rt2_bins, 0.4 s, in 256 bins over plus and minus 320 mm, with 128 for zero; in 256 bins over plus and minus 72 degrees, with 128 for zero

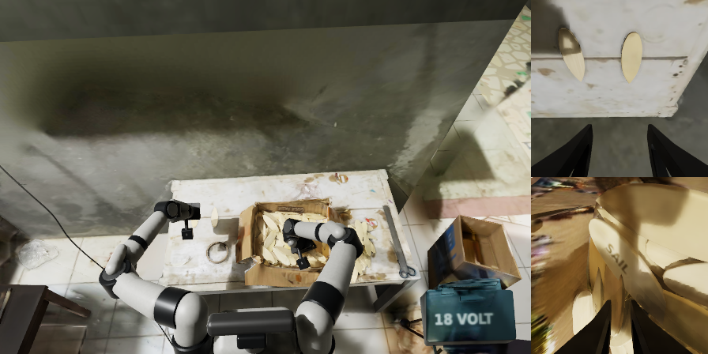R 392 -236 43, 6 -67 -74, -2 74 -67, 15. L 528 269 148, 44 1 -90, -2 100 1, 44. Camera -128 -41 1332, 57 -1 -82, -4 -100 -2

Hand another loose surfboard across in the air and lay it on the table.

0 128 127 126 128 128 128 210 128 128 128 128 128 128 129
